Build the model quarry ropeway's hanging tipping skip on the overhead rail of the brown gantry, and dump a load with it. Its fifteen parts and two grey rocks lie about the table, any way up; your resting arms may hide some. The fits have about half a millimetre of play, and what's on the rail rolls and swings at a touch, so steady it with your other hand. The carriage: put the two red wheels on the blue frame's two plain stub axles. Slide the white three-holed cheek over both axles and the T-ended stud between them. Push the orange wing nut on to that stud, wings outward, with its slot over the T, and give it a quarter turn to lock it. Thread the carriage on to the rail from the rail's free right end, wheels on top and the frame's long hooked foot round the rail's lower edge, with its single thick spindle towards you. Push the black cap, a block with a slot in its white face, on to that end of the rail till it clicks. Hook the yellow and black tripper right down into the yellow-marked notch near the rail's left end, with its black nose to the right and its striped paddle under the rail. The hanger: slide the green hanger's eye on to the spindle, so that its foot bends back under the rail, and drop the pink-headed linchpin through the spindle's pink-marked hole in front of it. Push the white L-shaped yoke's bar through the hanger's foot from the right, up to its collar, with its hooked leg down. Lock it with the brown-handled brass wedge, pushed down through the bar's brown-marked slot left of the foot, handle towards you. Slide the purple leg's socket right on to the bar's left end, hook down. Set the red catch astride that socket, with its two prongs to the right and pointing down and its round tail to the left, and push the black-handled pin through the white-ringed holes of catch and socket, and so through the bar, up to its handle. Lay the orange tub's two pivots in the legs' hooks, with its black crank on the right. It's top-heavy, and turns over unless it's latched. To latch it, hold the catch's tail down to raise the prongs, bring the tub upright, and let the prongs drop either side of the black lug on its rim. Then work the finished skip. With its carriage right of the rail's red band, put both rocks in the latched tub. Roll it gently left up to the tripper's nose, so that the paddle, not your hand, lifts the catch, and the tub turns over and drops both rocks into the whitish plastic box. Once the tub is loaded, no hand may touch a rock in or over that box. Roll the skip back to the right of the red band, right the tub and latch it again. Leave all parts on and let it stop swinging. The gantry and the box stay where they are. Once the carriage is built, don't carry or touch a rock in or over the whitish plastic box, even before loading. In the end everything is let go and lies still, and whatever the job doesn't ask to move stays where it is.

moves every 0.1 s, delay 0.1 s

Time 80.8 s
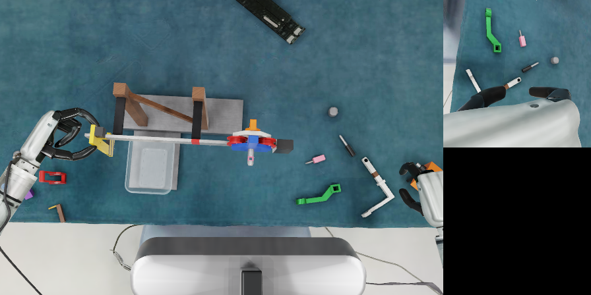C579 R603736281458585532491462592031e596702166 L442708301600499495505499600035e392654225

L500507500
L500505500
L499503499
hold
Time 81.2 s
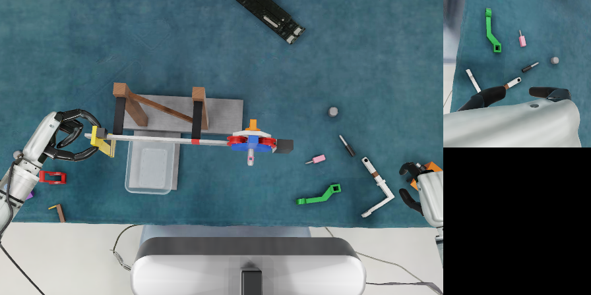C579 R603736281458585532491462592031e596702166 L442710301600499495505499600035e392656225

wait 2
L499503500
L500506500
L500506500
L500503500
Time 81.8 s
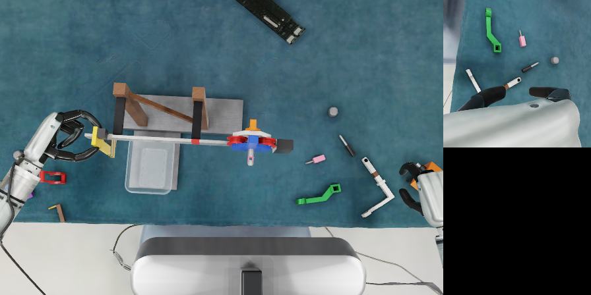C579 R603736281458585532491462592032e596702166 L442712301600499495505499600035e392657226

hold
hold
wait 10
R494509501497500499508 L500502500500500500525
R488518501494499498508 L500502500500500500525
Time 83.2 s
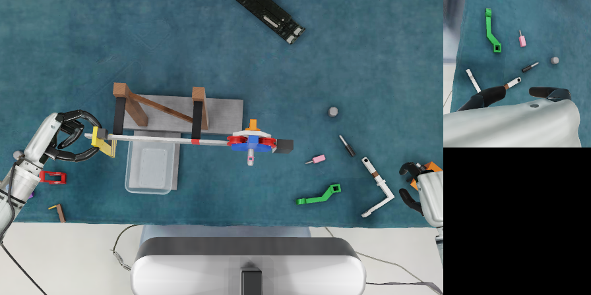C579 R602737282459586531492462592032e596702166 L442712301600499495505499600036e392658226

R479530500491498497505 L488502501500500500511
R475537501489498495500 L475500501500500501500
R471541501488498495500 L467507495507497512500
R470542501487498495500 L465513490514495522500
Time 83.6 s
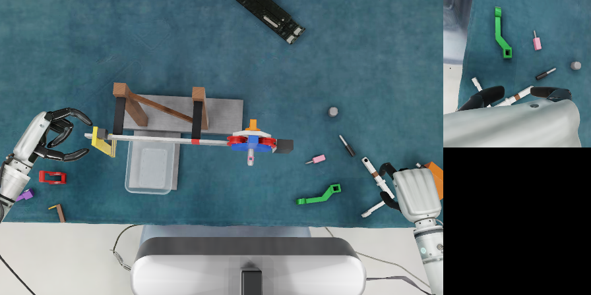C579 R595750282463591519489476596035e599701167 L435713301600503496504497600047e392659224

R472539501488498495500 L470517483513494524500
R476535501490498495500 L478520478512493526500
R481529501492498496500 L484523474510494526500
R484525500493498496500 L485524474508494525500
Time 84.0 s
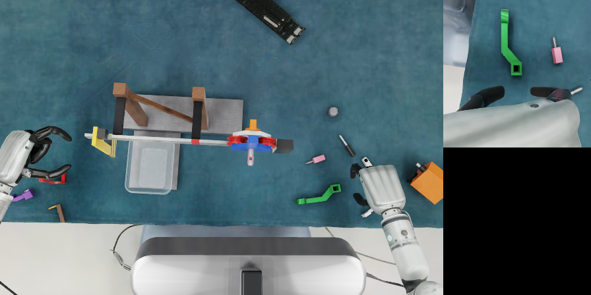C579 R584765282468595503486492599035e607699175 L424722294590542508501479598047e389659216

R488519500494499497500 L485524476507493524500
R490514500495500498500 L483522478506493523500
R496507500 L482518483505494518500
R498502500 L481514487504495515500
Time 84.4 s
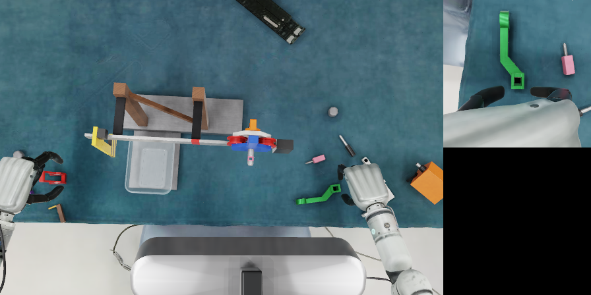C579 R580772283471596496485500599035e612697184 L416733284568570521502469595047e387660207

L483510491503496512500
L487507494502496509500
L494503498502498504500
hold
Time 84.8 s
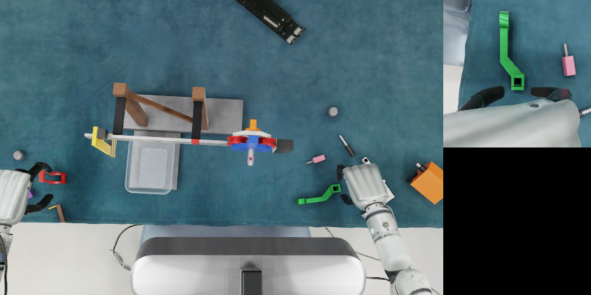C579 R579772283472596495485500599035e613697184 L410737281553580527502466594047e387662203

L501498501
L501498501
hold
hold
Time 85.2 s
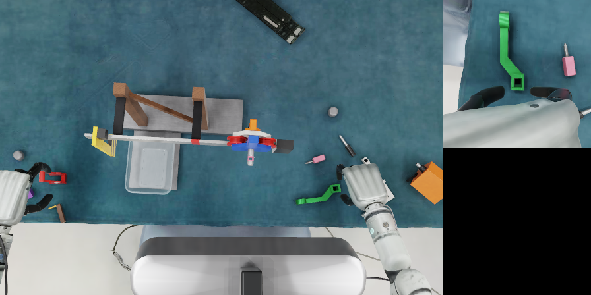C579 R579772283472596495485500599035e612697184 L410737281554580528502466594047e387663203

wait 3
R498507499
R497513499
R496516499
R497515500
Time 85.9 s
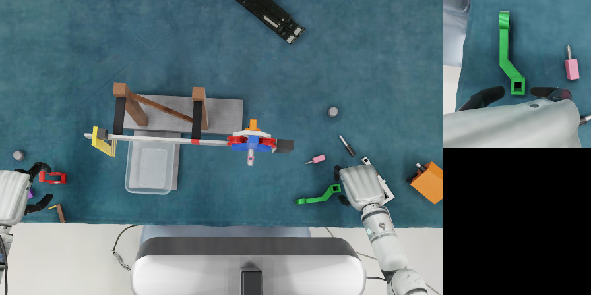C579 R578775282472596495484500599035e610700183 L410737281554579528502466594047e387663203

R497513499
R498511499
R500507500500500500468
R501503500500500500468
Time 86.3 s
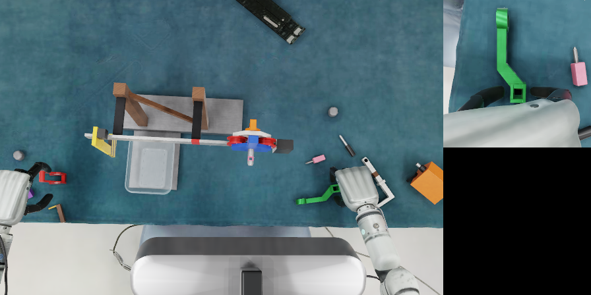C579 R577780282472596495484500599028e605705182 L410737281554579528502466594047e387663203

R502501500500500500489
R501500500500500500493
R501500500500500500493
R501500500500500500493
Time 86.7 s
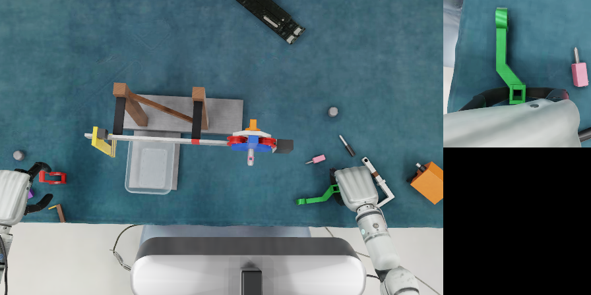C579 R577780282471596495484500599020e605705182 L410737281554579528502466594047e387663203

R501492500
R501485500
R499480501
R498479500
R499487500
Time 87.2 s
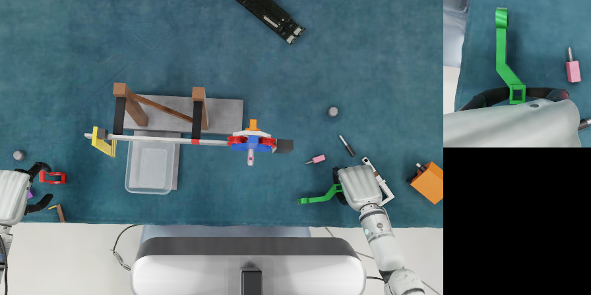C579 R577775282472596495484500599020e610700184 L410737281554579528502466594047e387663203

R499496500
hold
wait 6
R491494500500501506490
R483488501500502513490
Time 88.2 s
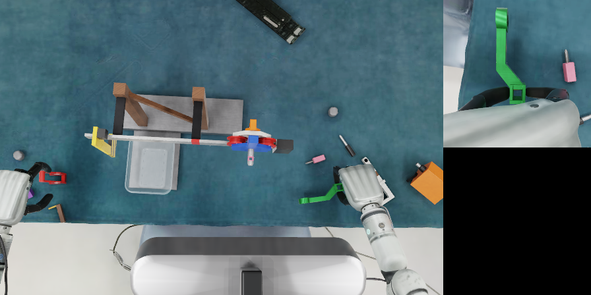C579 R577772282470595495484500599020e612698184 L410737281554579528502466594047e387663203

R473480502500502520490
R466475502499503525490
R460471502499503529490
R458469502500503531490
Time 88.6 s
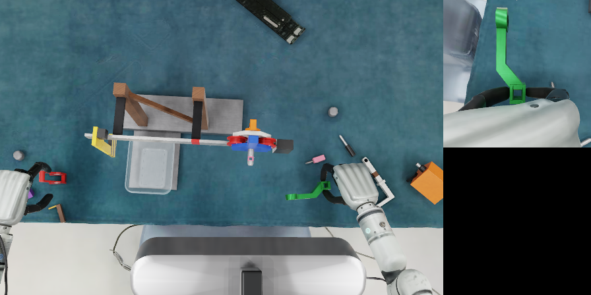C579 R564764283442581496489497599020e610699182 L410737281554579528502466594047e387663203

R458469502500504532490
R458470502499504532490
R458470502499504532490
R457469502500504532490
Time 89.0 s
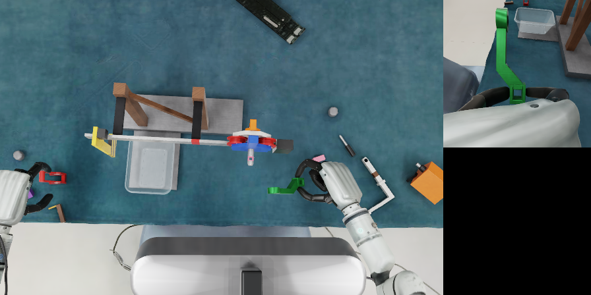C579 R547751283412547499496495600020e602706179 L410737281554579528502466594047e387663203

R457470502500504532490
R457470502499504532490
R460472502499503529490
R463474502499503527490
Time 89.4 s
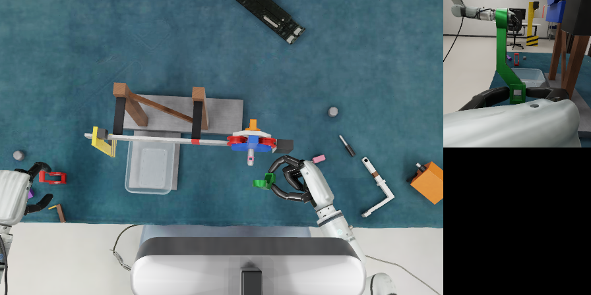C579 R529739284400504504504496600020e588714177 L410737281554579528502466594047e387663203

R472480503499503521490
R479485505500502516490
R489492510500501509490
R495496513499500505490
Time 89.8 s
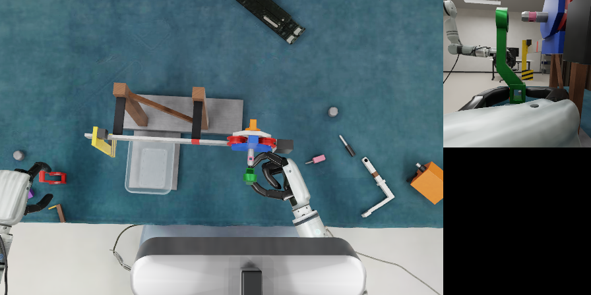C579 R519732286403478507508497600020e580718178 L410737281554579528502466594047e387663203

R499499508
R501500503
hold
hold
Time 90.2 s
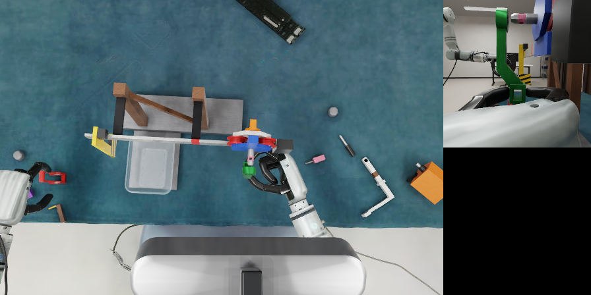C579 R518731289403475507508498600020e581719181 L410737281554579528502465594047e387663203

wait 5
R500500499
R500499499500498500490
R500499501
R501500504
R501501505
R501501505
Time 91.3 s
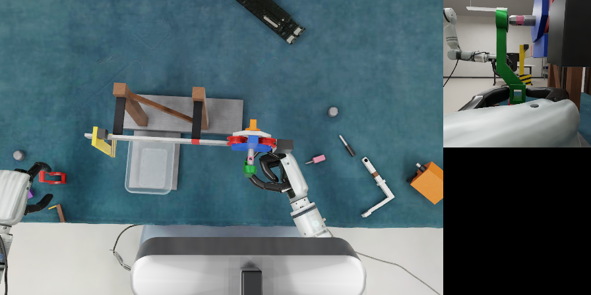C579 R518731290403475506507498600020e582719183 L410737281554579528502465594047e387663203

R500500505
R500500505
R500500503
Re505499503
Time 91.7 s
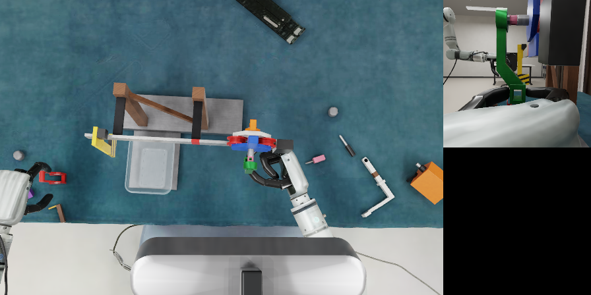C579 R519731291403475506507498600020e583719184 L410737281554579528502465594047e387663203

Re505499503
hold
hold
hold
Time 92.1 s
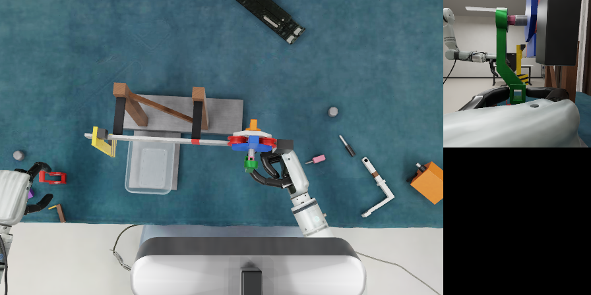C579 R519731292403475506507498600020e584719185 L410737281554579528502465594047e387663203

hold
hold
hold
hold
hold
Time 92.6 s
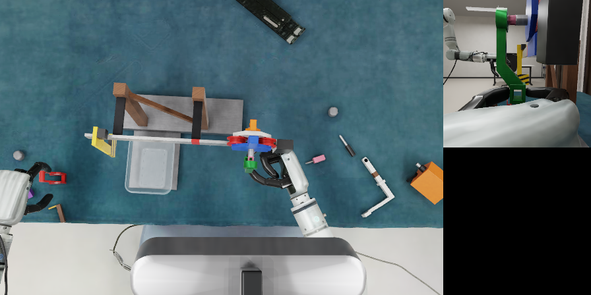C579 R519731292403475506507498600020e584719185 L410737281554579528502465594047e387663203

R500500504
R500500508
R502499510
R502499509
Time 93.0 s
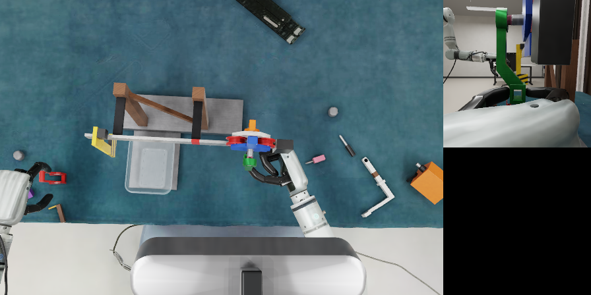C579 R518731293403475505506498600020e584719187 L410737281554579528502465594047e387663203

R501499508
R501499508501500501490
R501500508
R502500507
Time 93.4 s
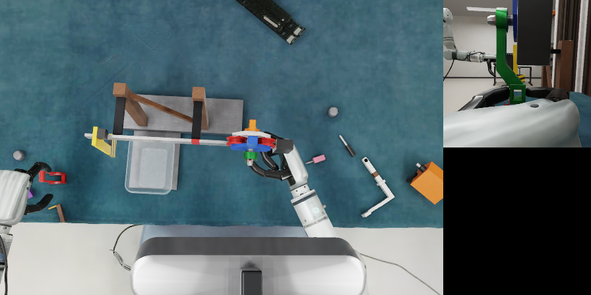C579 R519731296403475505506497600020e584720190 L410737281554579528502465594047e387663203

R502500505e505499506
R501500502e505499504
hold
hold
